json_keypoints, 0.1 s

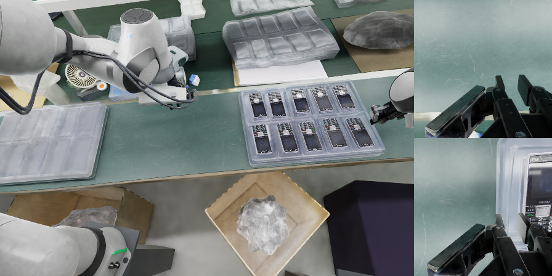R 541 -439 67, 9 2 -100, -22 98 0, 24. L 494 258 112, 5 0 -100, -21 98 -1, 25. Camera 74 13 705, 45 16 -88, 17 -98 -9
{"right": {"points": [530.0, -442.0, 186.1, 545.4, -461.0, 66.6, 535.7, -417.9, 66.7]}, "left": {"points": [487.9, 257.9, 231.4, 489.5, 280.0, 111.3, 498.8, 236.3, 111.7]}}

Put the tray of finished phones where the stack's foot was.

{"right": {"points": [531.0, -441.6, 184.2, 546.5, -460.9, 64.7, 536.6, -417.6, 64.7]}, "left": {"points": [502.6, 207.8, 229.4, 504.1, 231.2, 109.7, 513.9, 188.4, 109.5]}}
